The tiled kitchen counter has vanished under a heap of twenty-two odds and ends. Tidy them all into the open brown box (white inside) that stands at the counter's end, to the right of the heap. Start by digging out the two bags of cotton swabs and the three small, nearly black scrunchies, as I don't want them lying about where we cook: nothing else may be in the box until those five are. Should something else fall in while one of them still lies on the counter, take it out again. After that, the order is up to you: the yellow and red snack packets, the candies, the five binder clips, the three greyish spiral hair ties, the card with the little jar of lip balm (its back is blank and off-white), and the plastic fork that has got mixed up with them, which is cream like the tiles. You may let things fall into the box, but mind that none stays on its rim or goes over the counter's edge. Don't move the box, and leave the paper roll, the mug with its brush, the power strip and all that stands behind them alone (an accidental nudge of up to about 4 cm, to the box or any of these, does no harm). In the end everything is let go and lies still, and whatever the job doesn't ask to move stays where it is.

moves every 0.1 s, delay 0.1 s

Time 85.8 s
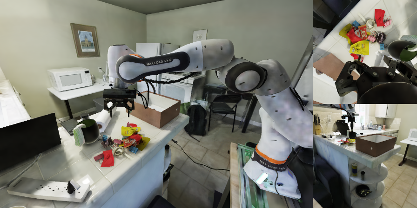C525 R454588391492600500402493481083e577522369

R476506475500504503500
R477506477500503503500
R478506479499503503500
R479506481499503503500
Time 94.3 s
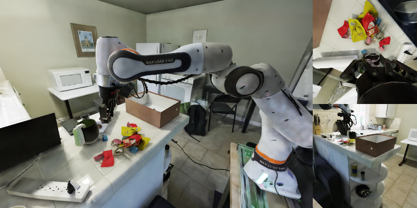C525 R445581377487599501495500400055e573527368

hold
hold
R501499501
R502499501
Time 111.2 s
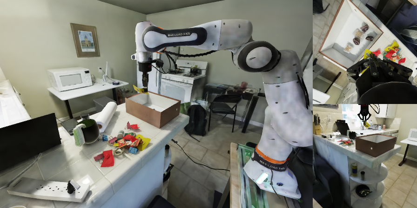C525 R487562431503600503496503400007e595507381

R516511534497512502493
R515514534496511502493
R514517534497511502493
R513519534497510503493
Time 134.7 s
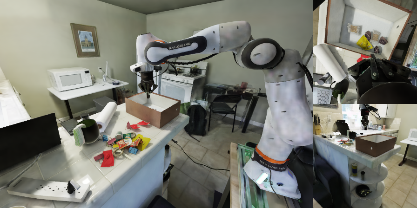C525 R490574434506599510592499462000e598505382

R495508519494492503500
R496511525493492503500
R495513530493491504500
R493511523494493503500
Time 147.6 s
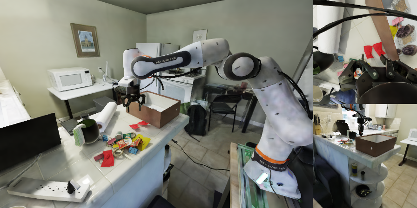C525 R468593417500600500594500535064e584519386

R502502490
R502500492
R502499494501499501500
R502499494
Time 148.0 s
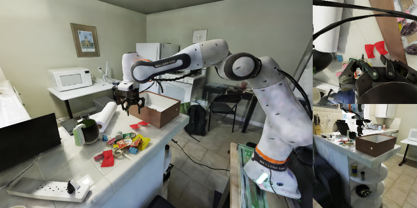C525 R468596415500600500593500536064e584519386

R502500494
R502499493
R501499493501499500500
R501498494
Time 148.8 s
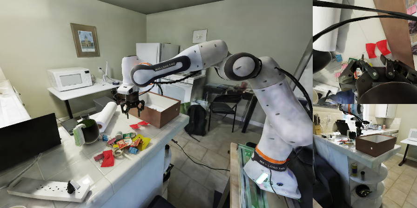C525 R467600412500600500593500537064e584519385

R501493499
R502494499
R502496500
R503499500
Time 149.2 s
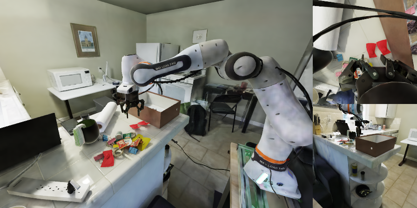C525 R467598412499600501593500537064e584518385

R503501501
R502501501
hold
hold
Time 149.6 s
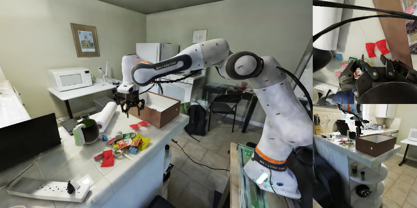C525 R468598412500600501593500537064e585518385

hold
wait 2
R501510498500496500494
R503520497500492500494
R504531497500487500500
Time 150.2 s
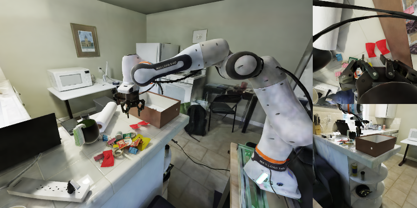C525 R468599412500600501593500538060e585518385

R504537498500484500500
R503529499500487501500
R500527500499491501500
R498524500499494501500
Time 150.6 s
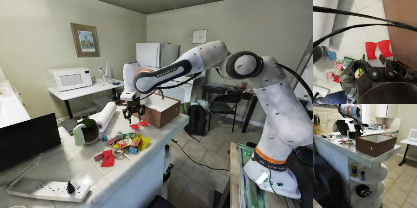C525 R470608411500600501588499548057e585518386

R497523501499496501500
R496523501499497501500
R495521502500497501500
R494519502500497501500
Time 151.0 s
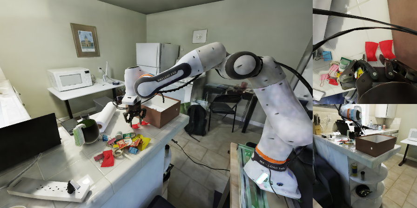C525 R471613410500600501587499550057e585518386

R493517502
R493512502
R493512502
R493513503
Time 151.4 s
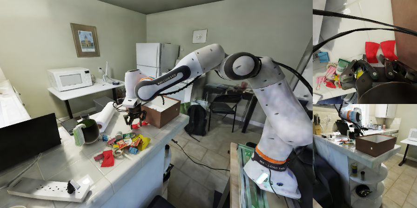C525 R471616410500600501586499550057e585519387

R493512503
R493512503499498501460
R493510503499498501460
R493508503499498501460
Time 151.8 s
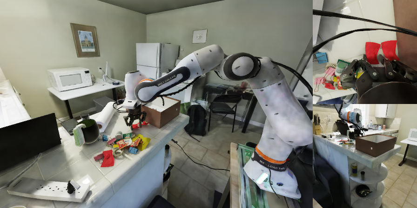C525 R471618410500600501586499551049e584519387

R493507503499498501460
R494508503499498501462
R494508503499499501463
R494508503499499501463
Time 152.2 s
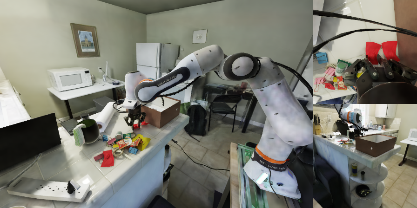C525 R471618410500600501586499551037e584519387

R495508502
R495508502
R496508501
R496508501
R496508501
R496499501
R496491501
R496474501
R496457501
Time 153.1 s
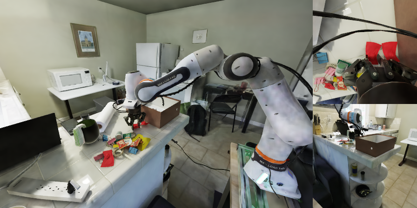C525 R470618411499600501586500552037e584519387

R498438500
R502425498
R505418496499503498490
R508417496498507498490
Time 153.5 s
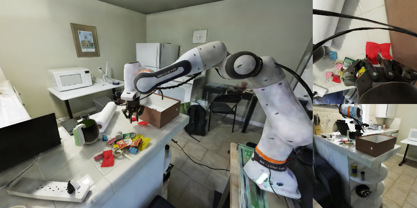C525 R468604412497600503586501551037e586517386

R516426502498512498490
R522435507498515498490
R530451514498517498490
R537463519497518498490
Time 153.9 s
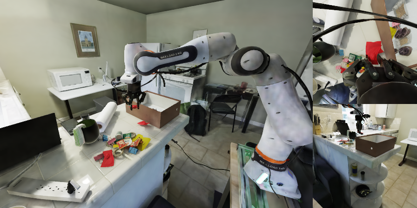C525 R470584415497600503590501544037e589513385

R542476523497518498490
R547484523498518497490
R550491522498518497490
R551494520498518498490
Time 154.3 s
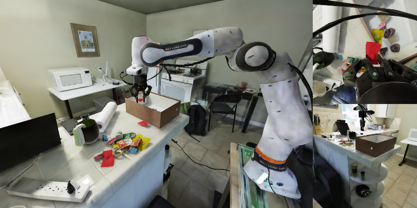C525 R479577425498600502596501529037e595509386

R550497520499518499490
R549498521499518500490
R548500521500517500490
R547501520499516501490
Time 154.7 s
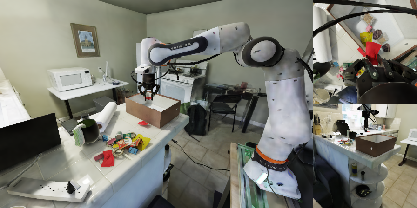C525 R491578434500600501599500514037e602504386

R542500517499514501529
R537500513499512501529
R526496505500509501529
R516492497500506501520
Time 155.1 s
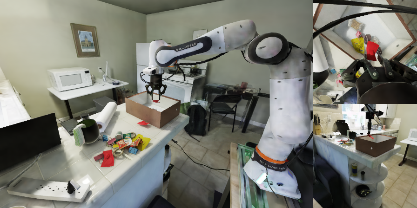C525 R502581442501600501600499503050e607500385

R501491486500507502511
R490491478499509502500
R479492470499513502500
R471493464499516501500
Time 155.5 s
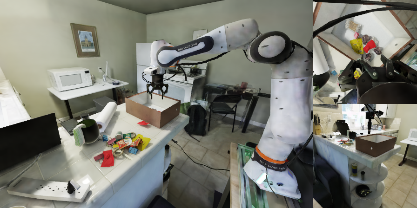C525 R503581441501600502600499498066e608500384

R465495463499518501522
R460497465499520501522
R459502469500521500519
R460507472500521500510
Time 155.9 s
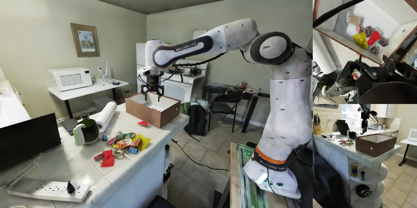C525 R494581430500600501598500482082e605501383

R463514475500521499500
R466518478500521499500
R474514486500516500500
R479515492501514500500
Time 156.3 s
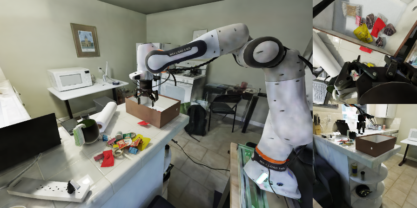C525 R486585422500600500594500466088e599504383

R483514496501512500500
R486513497502511500500
R487511497502510500500
R489505498502507500500
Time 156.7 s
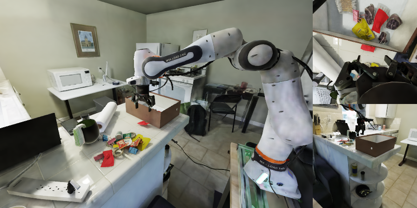C525 R482593420501600499589499455088e595507384

R491503499502506500500
R492502500502506500500
R493503500502506500500
R493504500502506500500
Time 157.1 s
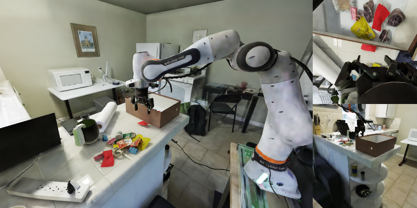C525 R481596419501600499587499451088e594509384

R493505500502505500500
R493505500502505500500
R494502500502504500500
R495499500502504500500
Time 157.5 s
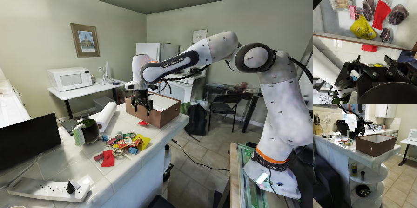C525 R480599419501600499586499448088e593509384

R496497500502503500500
R496495500502503501500
R496495500502502501500
R497495500502502500500
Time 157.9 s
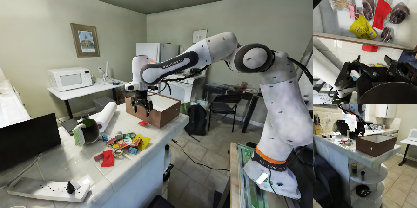C525 R479599419501600499585499447088e593510384

R498495500
R499495500
R500496500
R501497501
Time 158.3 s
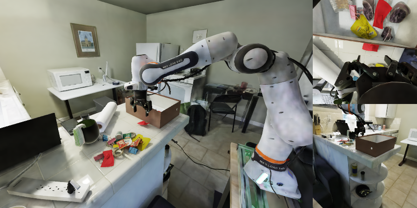C525 R478599419500600501584500446088e592510383

R502499501
R503499500
R503500499
R503500499
